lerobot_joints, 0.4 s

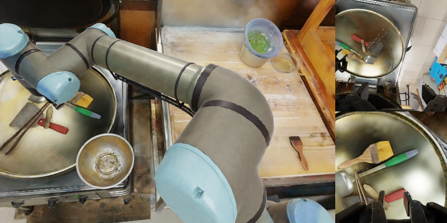R joints 132 -44 61 -112 -94 -81, 520 209 164, 11 0 -99, -83 -55 -9, 34. L joints 73 -127 112 -105 -82 -14, 376 476 493, 50 1 -87, -1 100 0, 87. Camera 79 1 830, 45 -21 -87, -23 -97 12
{"right_j1.pos": 131.8, "right_j2.pos": -44.3, "right_j3.pos": 61.3, "right_j4.pos": -112.3, "right_j5.pos": -94.5, "right_j6.pos": -80.9, "right_grip.pos": 39, "left_j1.pos": 73.4, "left_j2.pos": -126.7, "left_j3.pos": 112.1, "left_j4.pos": -104.7, "left_j5.pos": -82.1, "left_j6.pos": -14.1, "left_grip.pos": 99}

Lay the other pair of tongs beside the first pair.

{"right_j1.pos": 134.8, "right_j2.pos": -24.6, "right_j3.pos": 32.4, "right_j4.pos": -104.7, "right_j5.pos": -94.1, "right_j6.pos": -92.1, "right_grip.pos": 39, "left_j1.pos": 73.4, "left_j2.pos": -126.7, "left_j3.pos": 112.1, "left_j4.pos": -104.7, "left_j5.pos": -82.1, "left_j6.pos": -14.1, "left_grip.pos": 100}
